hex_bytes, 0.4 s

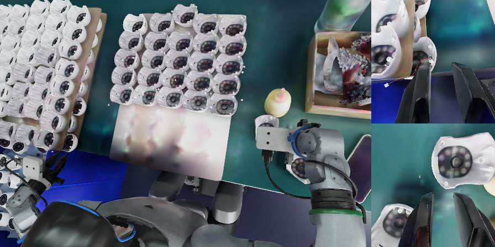R 75 640 61, -28 95 13, 12 -9 99, 20. L -569 618 29, 9 62 78, 96 16 -24, 21. Camera 709, -26 95 17, 96 27 0

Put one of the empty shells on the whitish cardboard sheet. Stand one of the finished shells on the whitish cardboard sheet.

7DD7D48287EB92F78CC197958037EF83B7F87E3C0F
